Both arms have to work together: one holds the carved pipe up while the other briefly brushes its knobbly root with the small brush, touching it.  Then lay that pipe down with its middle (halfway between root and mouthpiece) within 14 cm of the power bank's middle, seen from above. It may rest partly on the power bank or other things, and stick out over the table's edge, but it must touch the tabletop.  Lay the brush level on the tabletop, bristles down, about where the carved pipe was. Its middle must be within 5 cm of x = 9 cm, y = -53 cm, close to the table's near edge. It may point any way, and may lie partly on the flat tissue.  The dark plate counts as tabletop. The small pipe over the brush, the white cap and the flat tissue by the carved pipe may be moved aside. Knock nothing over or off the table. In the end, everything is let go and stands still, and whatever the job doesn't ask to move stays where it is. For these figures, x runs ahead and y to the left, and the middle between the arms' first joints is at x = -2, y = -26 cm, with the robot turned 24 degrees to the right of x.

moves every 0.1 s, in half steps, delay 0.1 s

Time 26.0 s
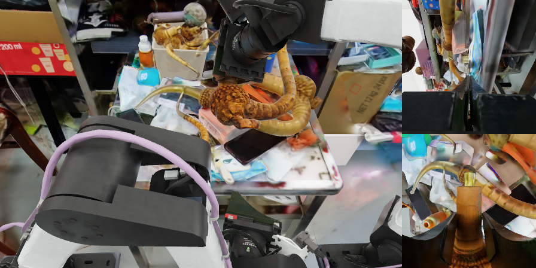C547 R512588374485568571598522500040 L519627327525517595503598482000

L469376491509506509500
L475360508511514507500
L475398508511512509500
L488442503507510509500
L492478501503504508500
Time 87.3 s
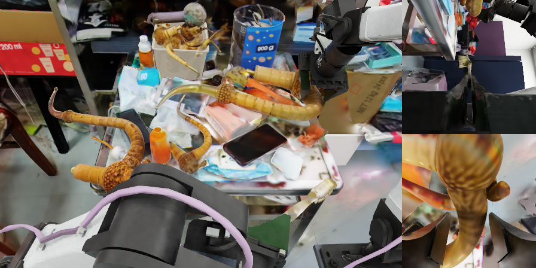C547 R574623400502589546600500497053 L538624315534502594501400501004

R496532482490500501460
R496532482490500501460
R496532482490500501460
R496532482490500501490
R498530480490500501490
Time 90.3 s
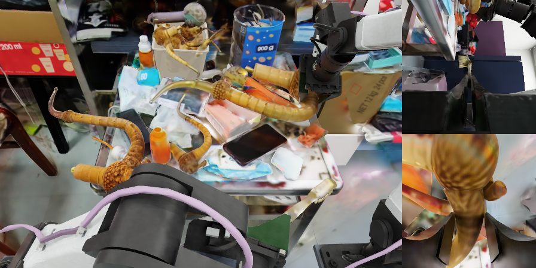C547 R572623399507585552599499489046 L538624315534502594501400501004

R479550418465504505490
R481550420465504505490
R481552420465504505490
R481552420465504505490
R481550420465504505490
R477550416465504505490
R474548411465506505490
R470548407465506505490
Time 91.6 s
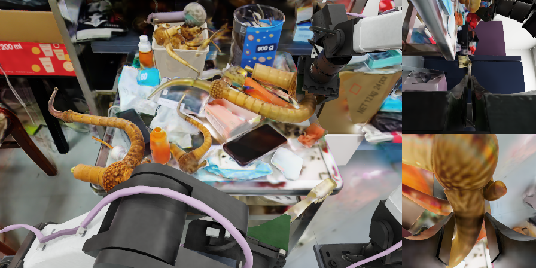C547 R570623397510585552599499484046 L538624315534502594501400501004

R465542399463502507490
R465540399463502507490
R463540398463500507490
R463538398463500507490
R463538398463500509490
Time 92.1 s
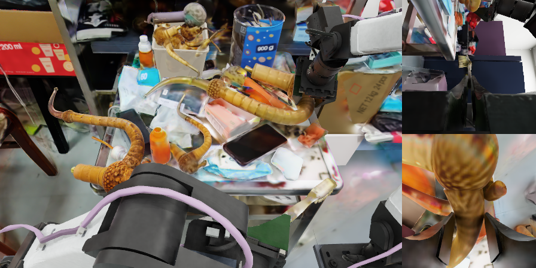C547 R568623395512584552598499479046 L538624315534502594501400501004

R461536396461498509490
R465536401461496509490
R466536405461494509490
R468536407463494509490
R468536407463492509490
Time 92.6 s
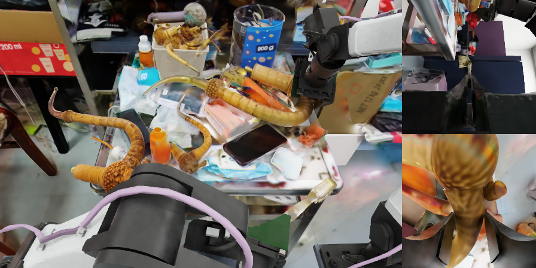C547 R567623394514585552597499476046 L538624315534502594501400501004

R470536407463492509490
R470536409463492509490
R470536409463492509490
R470536409463492509490
R468536405463492509490
R465536401463492509490
R463536398463492509490
R463536396463492509490
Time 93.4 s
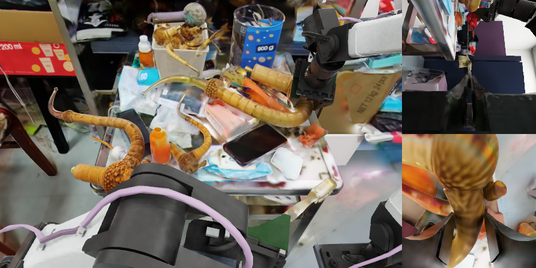C547 R567623393514584552597499475046 L538624315534502594501400501004

R463536396463492509490
R463536396461492509490
R463534396461492509490
R461534394461492509490
R463534396463490511490
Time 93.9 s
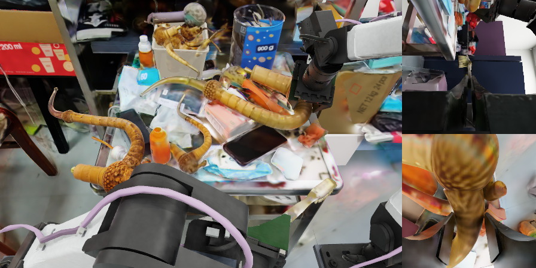C547 R566623390515584552596499474046 L538624315534502594501400501004

R465534401463490511490
R468534407463490511490
R470534411463490511490
R470534411463490511490
R470532411463490511490
R470532411463490511490
R470532411463490511490
R468534411463490511490
R466536411463490511490
R500500500500500500490
hold
R498500498
R499500494
R499500494
R499500494
R499500494
R499500494
R499500494
R499500494498500500508
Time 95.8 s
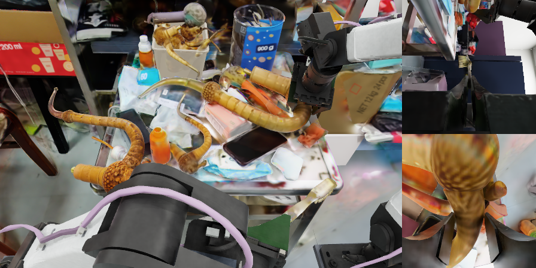C547 R565623389515584551596499473046 L538624315534502594501400501004

R499500494
R499500494
R499500494
R501500494
R500500496498500500514
R498500496
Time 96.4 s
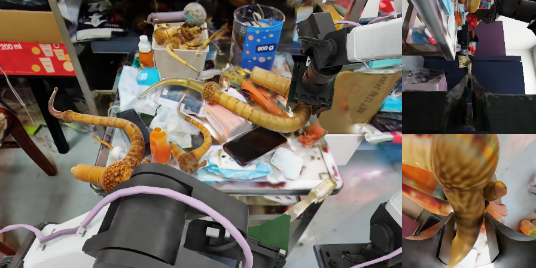C547 R565623389515585551596499473048 L538624315534502594501400501004

hold
R504496504502502498490
R505496507502502498490
R503496508504502498493
R503494512
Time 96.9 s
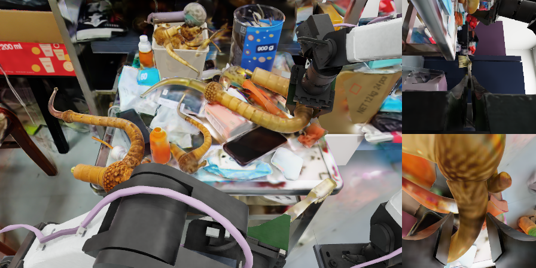C547 R564624387514586548597498474050 L538624315534502594501400501004

R501494512
R501494512
R501494510506502501512
R501494510506502501512
R501496508504502500507
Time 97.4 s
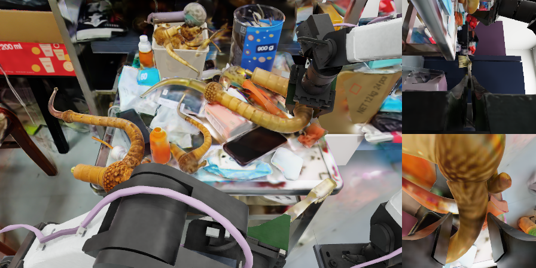C547 R564624387514586549597499474058 L538624315534502594501400501004

R504496504
R504498502
R504498502
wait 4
R500494496
R501490492
R500478482500500500510
R500466472500500500510
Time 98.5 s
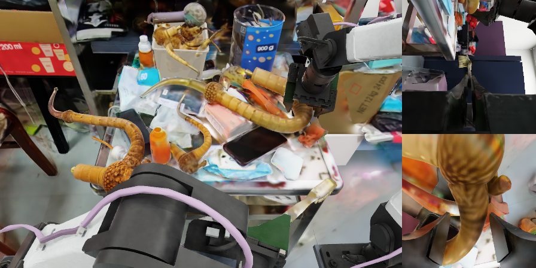C547 R564624388514585550596499474063 L538624315535502594501400501004

R498444458500498500507
R497426446
R516432437500492498488
R538444435502486498488
R572470434504476496471
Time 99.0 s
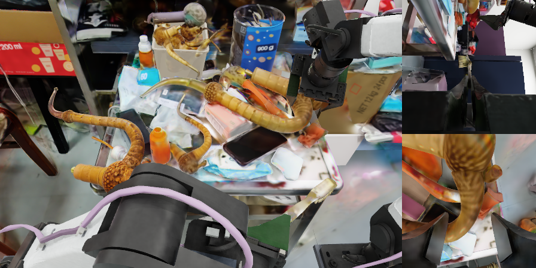C547 R564613384513583554597501475063 L538624315535502594501400501004

R597502428503466494478
R589534442503460494469
R565544466508452497481
R537552489512450499476
R526554502516452499486
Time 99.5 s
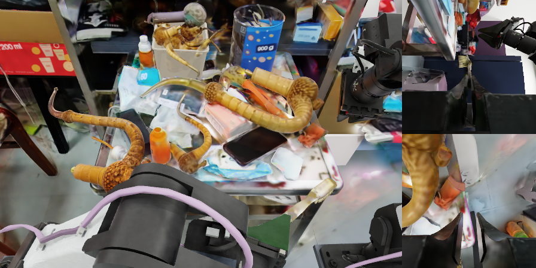C547 R584616372511582556599498483017 L538624315535502594501400501004

R507544515516460501492
R492536521516468501500
R484520523514474503500
R485512515510480503500
R485506507506484503500
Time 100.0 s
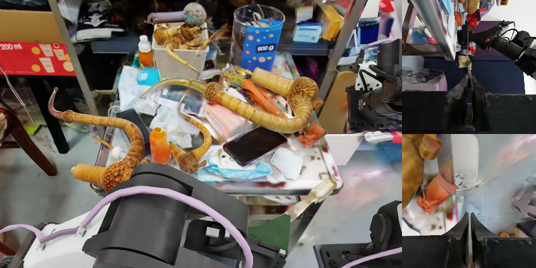C547 R588624373504579561600498496003 L538624315535502594501400501004

R488506503504488502500
R486508499502488504500
R486510497502488504500
R488510495500490504500
R492506495500494502500
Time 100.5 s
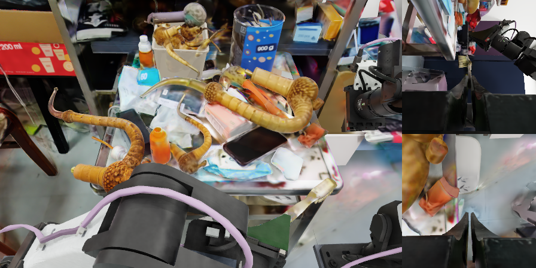C547 R587624374501578563600499500003 L538624315535502594501400501004

hold
hold
hold
hold
R498512524507502507500
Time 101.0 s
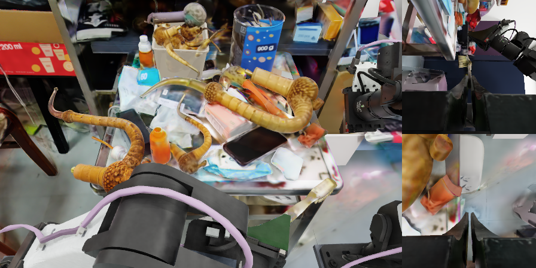C547 R586625373499578563600499503003 L538624315535502594501400501004

R496522548515502513500
R490538563520502520500
R486542571528504523500
R482530567530504521500
R483516561530504519500
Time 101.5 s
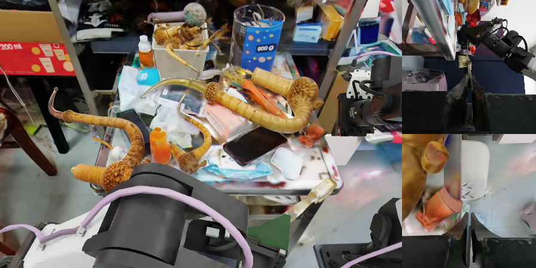C547 R585634379493574566600506503003 L538624315535502594501400501004

R474494540525504514500
R468484521519504510500
R471484510513504507500
R470484501510504505500
R464482497507504507500
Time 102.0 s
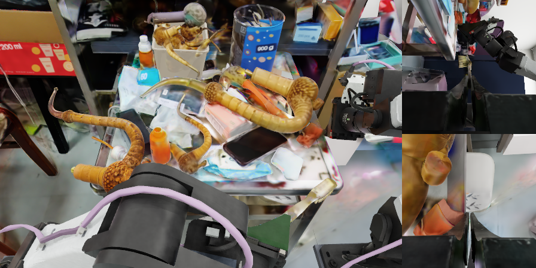C547 R583637383492567573599510502002 L538624315535502594501400501004

R462484493505502508500
R457486490503500510500
R453488490501498514500
R447490487501496514500
R447492487499494516500
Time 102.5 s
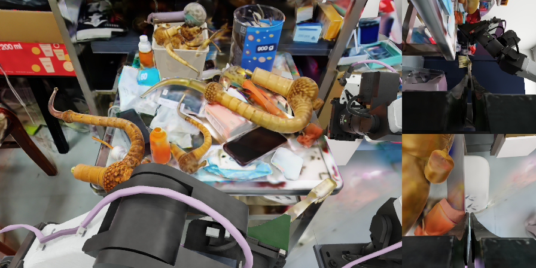C547 R583636382498565576600505498002 L538624315535502594501400501004

R443494485498492518500
R437496482498490520505
R437496482498490520505
R439496485496488522500
R439500487496488522500
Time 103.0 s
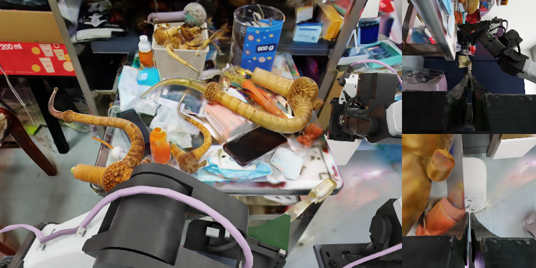C547 R583635381501564577600503496002 L538624315535502594501400501004

R439500487494486524500
R439500487496486524500
R439500487496486524500
R439500487494486524500
R439500487496486524500
R457500492494486524500
R472500498494486524500
R482500500496486524500
R488500503494488518500
R493500507495490514500
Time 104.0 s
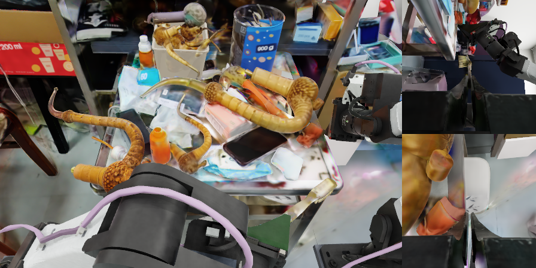C547 R583635381496564577600508498003 L538624315535502594501400501004

R497498512495492510500
R499498514495492508500
R503496514496494504500
R501488514
R499480512
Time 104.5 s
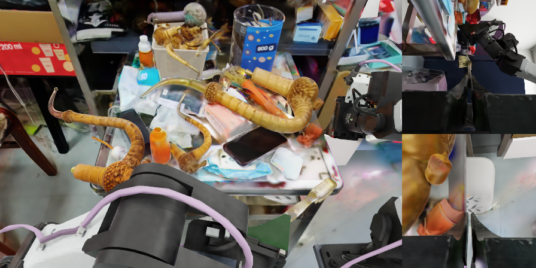C547 R583635383491564576599513501004 L538624315535502594501400501004

R499482510
R499486506
R499486506
R499486506
R499484508
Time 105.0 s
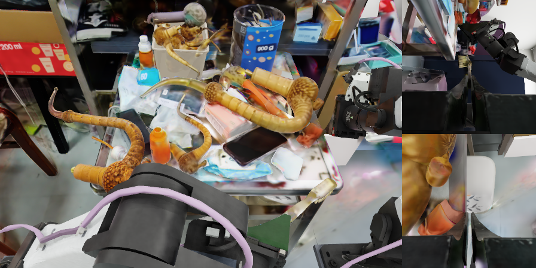C547 R583635383490566575599513502004 L538624315535502594501400501004

R499484510
R499484510
R499486506
R500492502
R500496500
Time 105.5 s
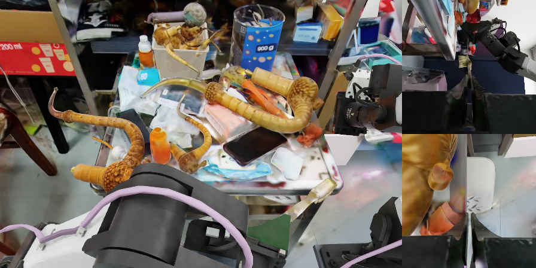C547 R584634384490566575599513502004 L538624315535502594501400501004

hold
R494498497
R490498495
R490498495
R489502491
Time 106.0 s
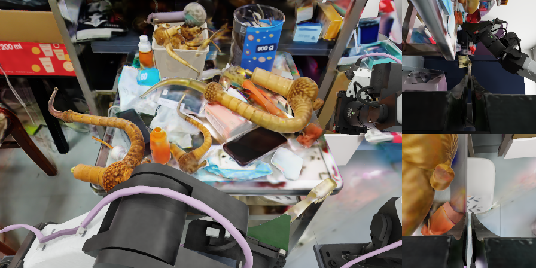C547 R583633384490565575599513502004 L538624315535502594501400501004

R483508486
R485510485
R488514481
R490518477496506502500
R492520475494508501500
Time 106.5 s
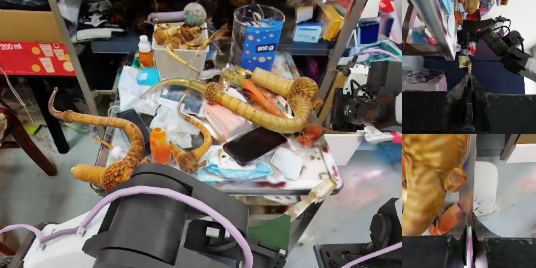C547 R580631384487563576599513506004 L538624315535502594501400501004

R492520475494508501500
R492518477496508500500
R494518477496508500500
R494518477496510500500
R494516479496510500500
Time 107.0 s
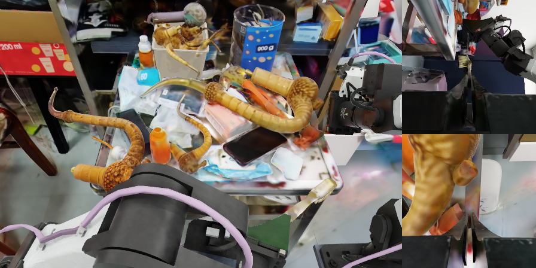C547 R577631382486564576599514506004 L538624315535502594501400501004

R494516479496510500500
R500516482496510500500
R505518484496510500500
R507518485496510500500
R507518485496510500500
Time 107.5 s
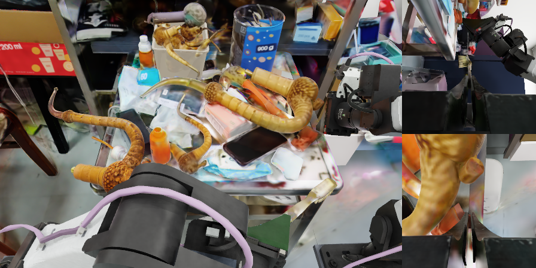C547 R576631382487564576599514506004 L538624315535502594501400501004

R507518485496508500500
R505512490498506500500
R502504498
R502498504
R500496504
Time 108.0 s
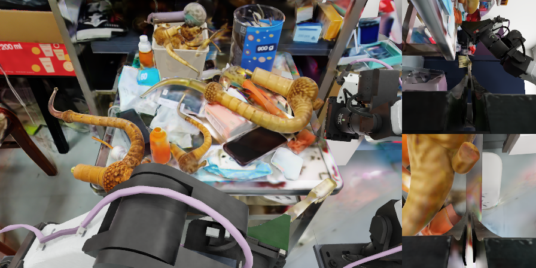C547 R577634379489566574599514502004 L538624315535502594501400501004

R499496506
R500498504
hold
hold
hold
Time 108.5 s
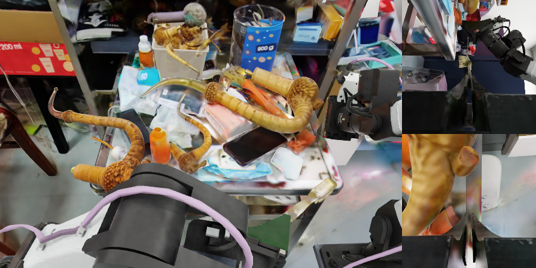C547 R577633380490565576599514502004 L538624315535502594501400501004

hold
R507496495
R515490491
R526470476496500498500
R536452459490498497500
R535430439480494494500 L505502510500498500496
R528416428472488494500 L510502521500494500496
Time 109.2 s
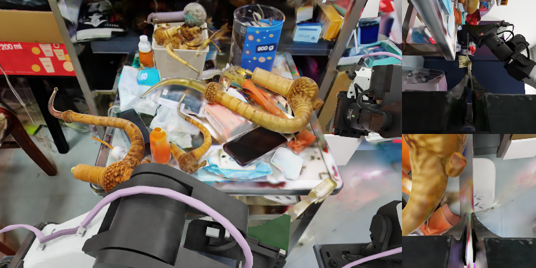C547 R581627378493563577599512499004 L538624315535502594501400501004

R507406424464486493515 L521504540500490500496
R487412415456484494515 L531506559500484500496
R464420410446484493531 L536514575500480504496
R450422407443486491522 L537526580501480508496
R446418409443490489535 L534536571501484512496
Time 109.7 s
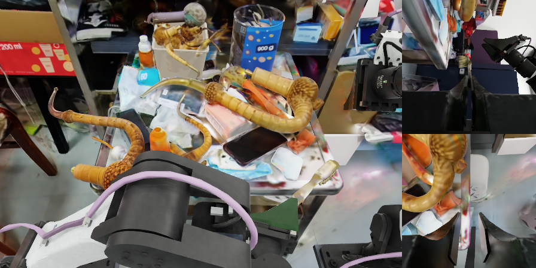C547 R582602372492570571600507503034 L542621324526501597494400502004

R454420408441496487522 L531538563501486514496
R464432410441502487531 L524534548501490516496
R470440411443504485518 L521530538501492514496
R483460418451506486511 L512530523501496514496
R494474429457508488500 L507532515501498514496
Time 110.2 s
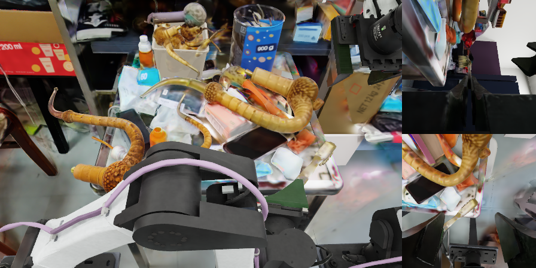C547 R569581364491583555599503511079 L547622333517501599495400501004

R507496440465508489500 L503530510499500512496
R512506453473508492500 L503528510499500512496
R513510463478506494500 L503526510499500510496
R511506471484504495500 L503520510499500506496
R510504477486502495500 L503518508
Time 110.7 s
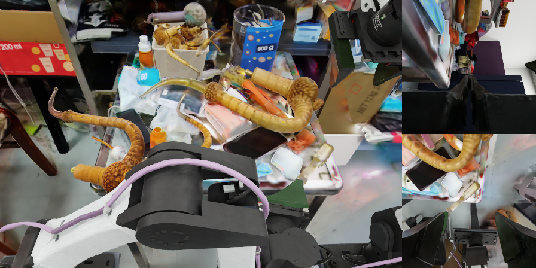C547 R568578359495589546600501509079 L548624334517501599499400501004

R510504479488502495500 L502514504
R508502483488502497500 L502508500
R505502486492502497500
R503502492
R503502494
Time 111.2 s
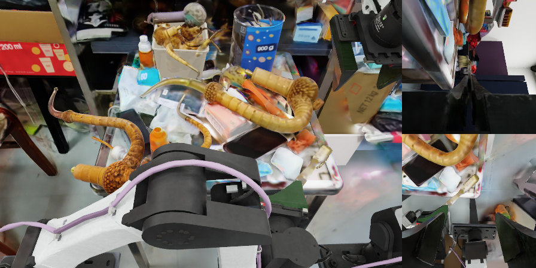C547 R569579357497591542600500508079 L548626335517502599501400502004

hold
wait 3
L496504500
L492512499
L492516499
L492516499
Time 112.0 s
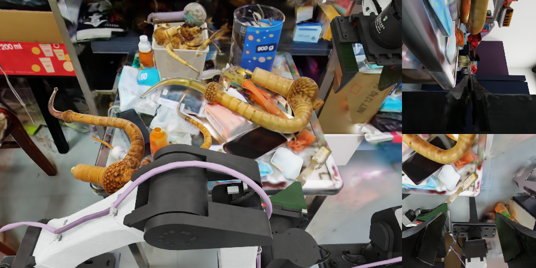C547 R569579356498591541600499507079 L548628335517502599502400502004

L494510497
L494510497
L496512498
L496514500
L496516500502498504514
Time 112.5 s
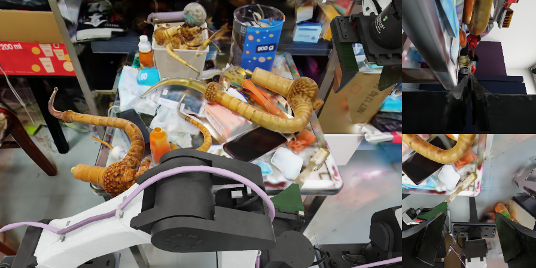C547 R569579356498591541600499507079 L547629335517502599498400502004

L496518498501498506506
L496518498501500506518
L496510498502500502511
L498504498500500500527
L498504498500500500519
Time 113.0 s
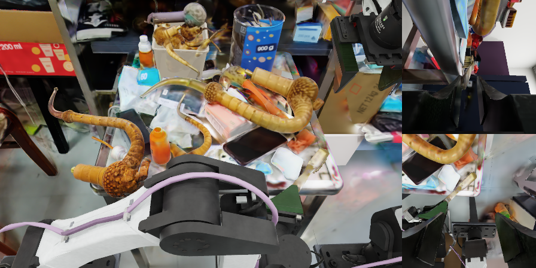C547 R569579356498591541600499507079 L547633335517502599501400502027

L498500498500498500511
hold
L494500495
L491502491500502502500
L478502478
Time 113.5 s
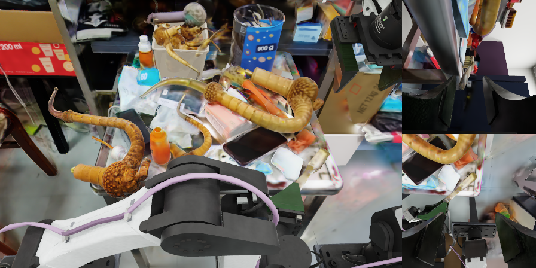C547 R569579356498591541600499507079 L547633335517502599500400502041

L463502465500506502500
L446500453498508502500
L441490445498510498500
L446474449497508492500
L454458458497504486500
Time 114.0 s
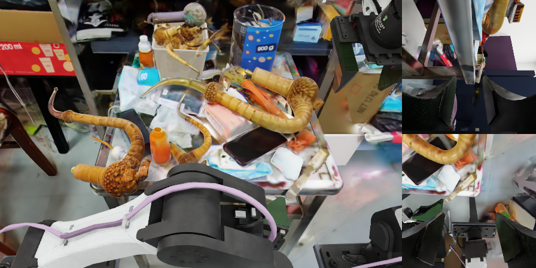C547 R569579356498591541600499507079 L539639329522505597508400503041

L466452471499500484500
L470462479501496488500
L475470490501494492500
L478468494501494492500
L484468497501494492500
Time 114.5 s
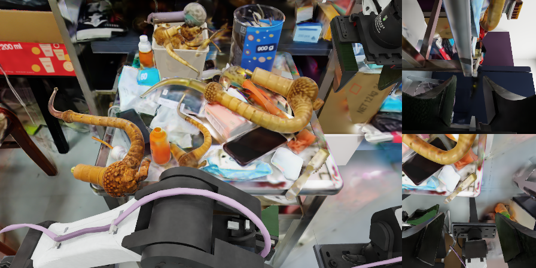C547 R569579356498591541600499507079 L535638324526505596504400504041

L484468497503494494500
L486470497502494496500
L484472497502494496500
L490474497502494496500
L492482497
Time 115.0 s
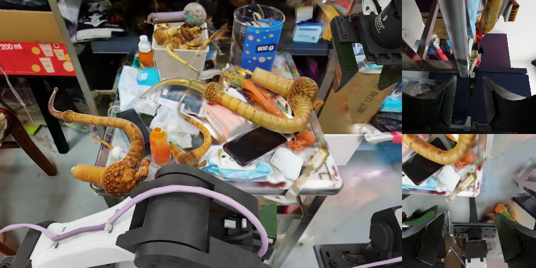C547 R569579356498591541600499507079 L534635324525505597501400504041

L494494499
L496500502
hold
hold
hold
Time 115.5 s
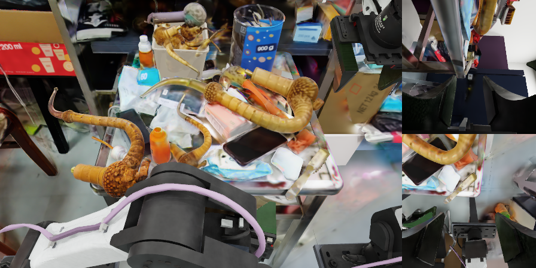C547 R569579356498591541600499507079 L533633324523504597500400504041

hold
hold
hold
hold
hold
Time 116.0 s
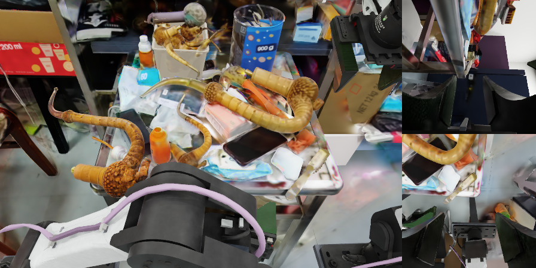C547 R569579356498591541600499507079 L533633324523504597501400503041

hold
hold
hold
hold
hold
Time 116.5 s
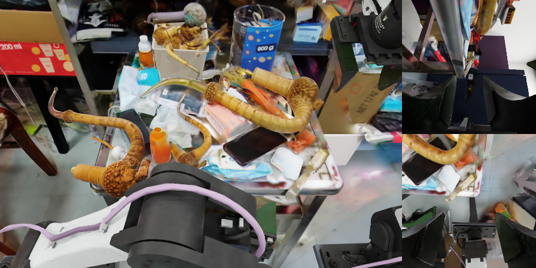C547 R569579356498591541600499507079 L533633324523504597501400503041

done
